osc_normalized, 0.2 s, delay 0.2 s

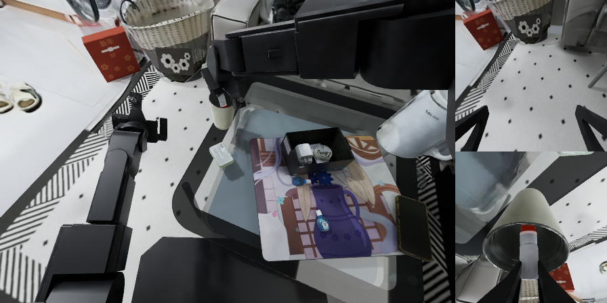R 673 48 139, 24 12 -96, -47 88 0, 16. L 611 279 72, 83 11 -54, 3 -99 -15, 99. Base. Camera 216 23 581, 50 0 -87, 2 -100 2

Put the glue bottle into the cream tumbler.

[-0.004, 0.005, -0.049, 0.006, 0.002, -0.001, 0.81, 0.000, 0.000, 0.000, 0.000, 0.000, 0.000, -0.99, 0.000, 0.000, 0.000]
